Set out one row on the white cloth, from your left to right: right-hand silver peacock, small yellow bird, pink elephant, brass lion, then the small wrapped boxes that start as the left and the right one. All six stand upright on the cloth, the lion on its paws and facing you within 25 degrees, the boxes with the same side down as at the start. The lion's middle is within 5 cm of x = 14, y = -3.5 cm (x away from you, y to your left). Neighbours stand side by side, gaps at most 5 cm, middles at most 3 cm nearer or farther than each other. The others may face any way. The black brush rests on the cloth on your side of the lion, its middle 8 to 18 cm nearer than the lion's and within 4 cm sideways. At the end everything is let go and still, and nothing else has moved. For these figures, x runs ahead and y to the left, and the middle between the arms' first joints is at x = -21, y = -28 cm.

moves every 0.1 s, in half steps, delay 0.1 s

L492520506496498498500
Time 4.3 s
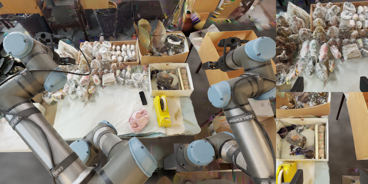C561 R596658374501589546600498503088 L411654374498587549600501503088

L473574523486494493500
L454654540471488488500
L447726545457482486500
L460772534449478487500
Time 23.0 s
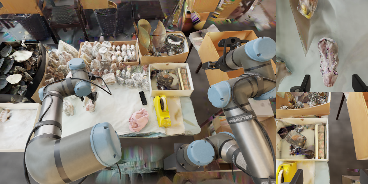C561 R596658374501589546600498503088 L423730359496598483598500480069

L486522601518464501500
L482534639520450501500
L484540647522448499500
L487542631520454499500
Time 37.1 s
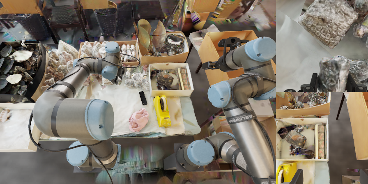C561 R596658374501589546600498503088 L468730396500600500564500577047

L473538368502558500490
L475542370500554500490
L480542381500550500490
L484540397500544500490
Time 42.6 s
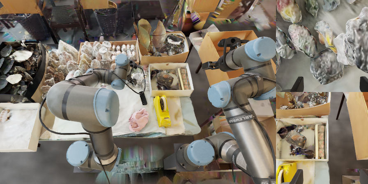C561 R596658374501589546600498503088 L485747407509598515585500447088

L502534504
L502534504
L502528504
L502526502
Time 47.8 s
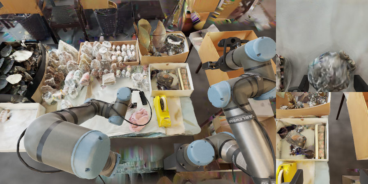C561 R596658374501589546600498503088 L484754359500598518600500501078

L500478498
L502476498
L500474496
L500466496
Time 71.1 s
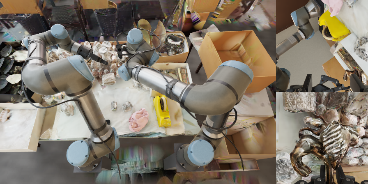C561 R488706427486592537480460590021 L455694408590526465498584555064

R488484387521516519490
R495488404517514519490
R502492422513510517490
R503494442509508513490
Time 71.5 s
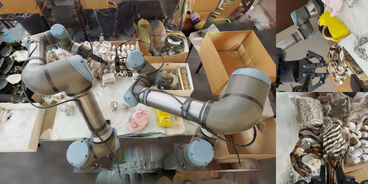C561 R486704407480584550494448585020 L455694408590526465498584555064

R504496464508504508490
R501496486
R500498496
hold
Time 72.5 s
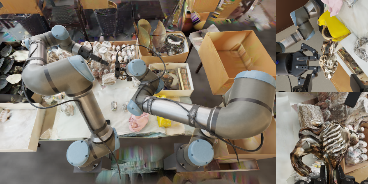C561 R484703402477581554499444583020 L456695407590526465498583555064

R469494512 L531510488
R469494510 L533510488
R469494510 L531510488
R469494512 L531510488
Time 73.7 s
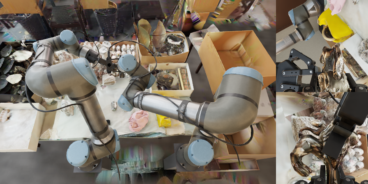C561 R474699406477581554499444583020 L467697403590526465497584555047

R502492494500500500509 L500502500500500500460
R505484488 L500500500500500500460
R507484488
R505484488
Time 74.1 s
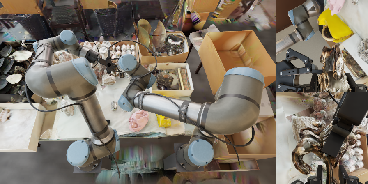C561 R474698405477581554499444583029 L467698403590526465497584555047

R507484488
R507482486
R505482488
R505486488
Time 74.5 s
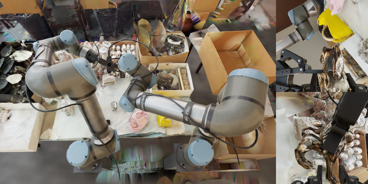C561 R475695403477581554499444583029 L467698403590526465497584555047

R505486488
R505486490
R504488492
R504488492
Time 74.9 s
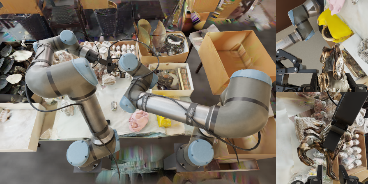C561 R476693401477581554499444583029 L467698403590526465497584555047

R504490492
R502488492
R502490494
R502492494
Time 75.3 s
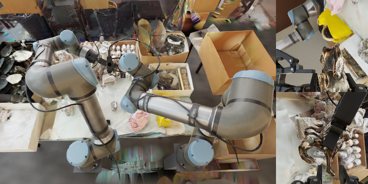C561 R476691400477581554499444583029 L467698403590526465497584555047

R502492496
R500482498500500500540 L500488498
R500472498500500500540 L500478498
R500476500500500500540 L500478500
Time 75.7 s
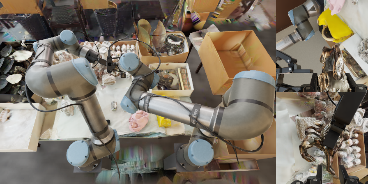C561 R477690400477581554499444583036 L467697403590526465497584555047

R500488498500500500540 L500488502
R500498500500500500535
R500498500500500500522
R500498500500500500510
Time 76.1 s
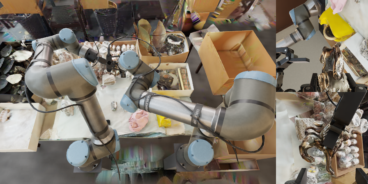C561 R476687400477581554499444583083 L467695403590526465497584555047

hold
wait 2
R520494505498506502500
R569476522494520508500
R642452538487542515500
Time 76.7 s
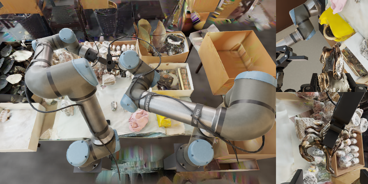C561 R478687400478581554501445583088 L467695403590526465497584555047

R716432544483564525500
R771422529480582533500
R808418503480594539500
R705448489487564525500
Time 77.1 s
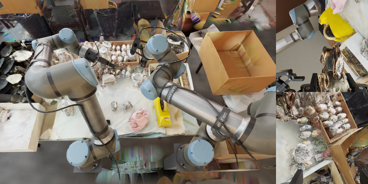C561 R517674406486584553543457579088 L467695403590526465497584555047

R708452463488566527500
R720456434486574531500
R700458439490566528500
R673468421491564526500
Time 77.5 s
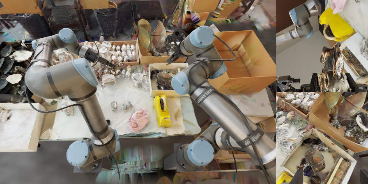C561 R559664399494586550581475553088 L467695403590526465497584555047

R664474403493566526500
R699468369490582534500
R638482387495562526500
R582492424495540518500
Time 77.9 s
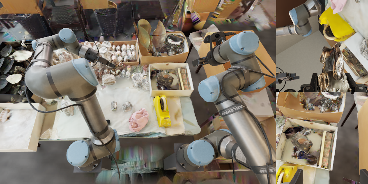C561 R589659381500588547598492515088 L467695403590526465497584555047

R534498466498518508500
R509502490
hold
hold
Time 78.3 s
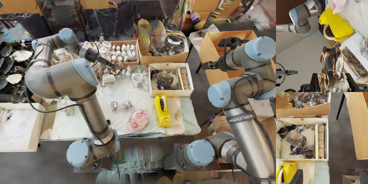C561 R596658374501589546600498503088 L467695403590526465497584555047

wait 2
L500502496502502500490
L501508486510506501490
L500516472524512503490
L500524456536520504490
L499532444548526505490
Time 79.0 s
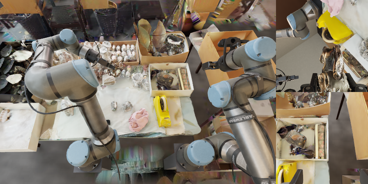C561 R596658374501589546600498503088 L467696400588530463499578562047

L498540434556534503490
L492548425564540505490
L488556423570548506490
L482562421574552508490
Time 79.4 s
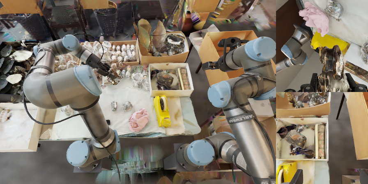C561 R596658374501589546600498503088 L466704388579546459513552584047

L476568425576558508490
L470570426576562510490
L466572432573566512490
L461570438571568516490
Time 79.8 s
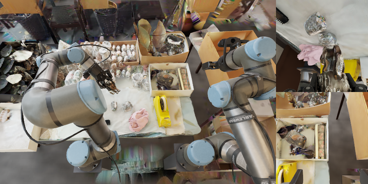C561 R596658374501589546600498503088 L462716375560570461544511589047

L457566446567570520490
L453560451563570521490
L450554457555570523490
L450548463549566525490
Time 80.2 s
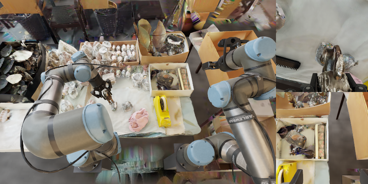C561 R596658374501589546600498503088 L454727365536590474578486561047

L452540467543562526490
L455534472539556526490
L459526476533550526490
L465520482525542523490
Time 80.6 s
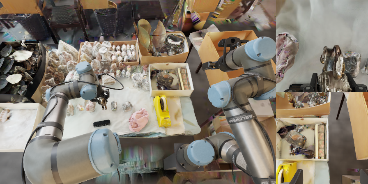C561 R596658374501589546600498503088 L445734360514599490597489523047

L471514484519532519490
L479510489513524515490
L486508491508514508490
L492504498504508504490
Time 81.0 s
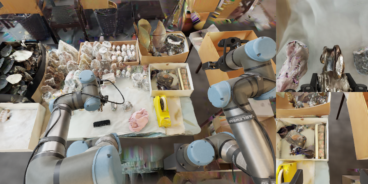C561 R596658374501589546600498503088 L441736357501600501600499503047

L498502498
hold
hold
hold
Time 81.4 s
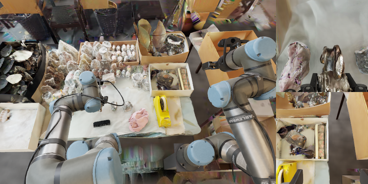C561 R596658374501589546600498503088 L440737357500600502600500501047

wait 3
L502512500
L504524500
L508534500
L508532500
L508532500
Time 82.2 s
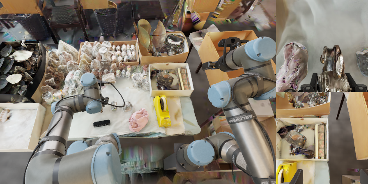C561 R596658374501589546600498503088 L441741357500600502600500501047

L508532500
L508526500
L506518500
L504510500
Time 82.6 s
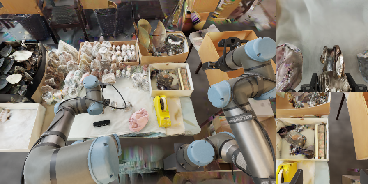C561 R596658374501589546600498503088 L442746357500600502600500501047

L502508500
L502504500500500500514
L500502500500500500512
L500488498498500500512
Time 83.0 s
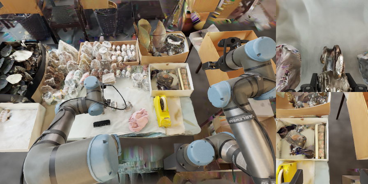C561 R596658374501589546600498503088 L442747357500600502600500501049

L500476498498500500507
L500476500
L500478502
L500476502
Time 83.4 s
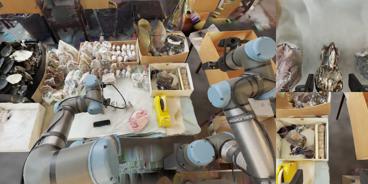C561 R596658374501589546600498503088 L442744357500600501600500501059

L500466502
L500464500
L500464500
L500464500
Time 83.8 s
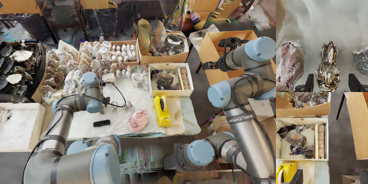C561 R596658374501589546600498503088 L442739357500600501600500501059

L500466502502498500530
L500466502502498500530
L500478502500500500529
L500488500500500500517
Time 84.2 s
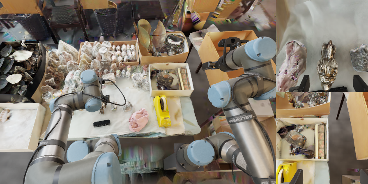C561 R596658374501589546600498503088 L442733357500600501600500501077

L500498500500500500505
hold
hold
hold
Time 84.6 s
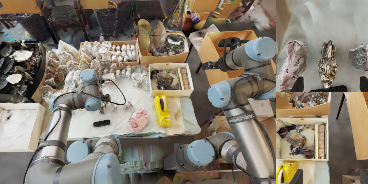C561 R596658374501589546600498503088 L442732357500600501600500501088

L493482514504500498500
L469430546514498495500
L433354583529496492500
L399282599541494490500
L379234586548496495500
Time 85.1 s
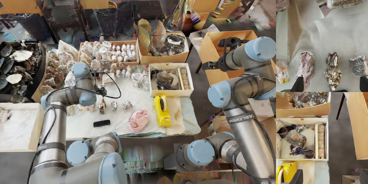C561 R596658374501589546600498503088 L435716366503599512600496503088

L417318548534498498500
L425314522534498506500
L432310502534498510500
L422264496539498514500
